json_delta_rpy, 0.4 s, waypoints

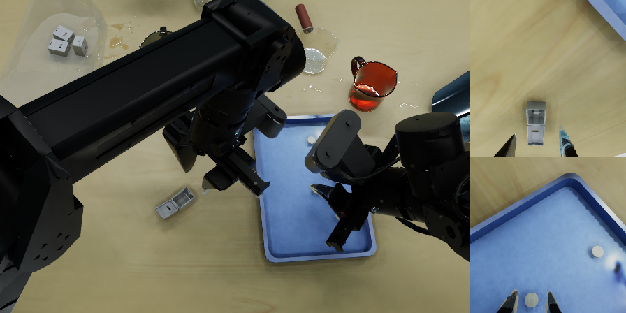R 257 -132 37, 38 57 -73, 82 -57 -1, 20. L 257 32 53, -21 20 -96, -72 -69 1, 32. Camera 2 12 711, 40 -4 -92, 0 -100 4

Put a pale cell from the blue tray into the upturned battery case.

{"right": {"position": {"x": -0.1, "y": 0.1, "z": -0.1}, "rotation": {"roll": 0.0, "pitch": 0.1, "yaw": 0.0}, "grip": 0.23}, "left": {"position": {"x": -2.2, "y": 4.6, "z": 2.3}, "rotation": {"roll": 0.9, "pitch": 0.5, "yaw": -0.5}, "grip": 0.37}}
